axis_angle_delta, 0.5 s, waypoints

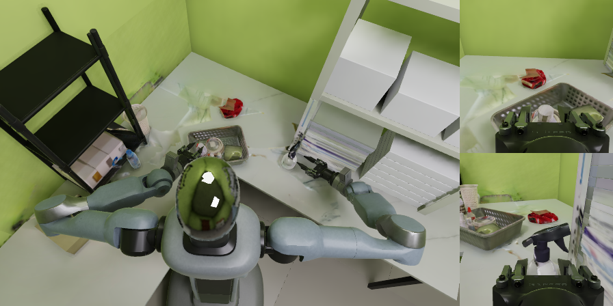R 459 -384 123, 66 67 -34, 71 -70 0, 49. L 468 109 190, 82 -38 -43, -42 -91 1, 43. Camera -179 -41 1287, 49 0 -87, 5 -100 2

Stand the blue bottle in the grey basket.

right position: 0.0 0.0 0.0; rotation: -0.28 0.64 -0.71 0.1; gripper: 4.8
left position: -1.0 7.8 1.6; rotation: 0.22 0.54 0.82 13.6; gripper: 4.4
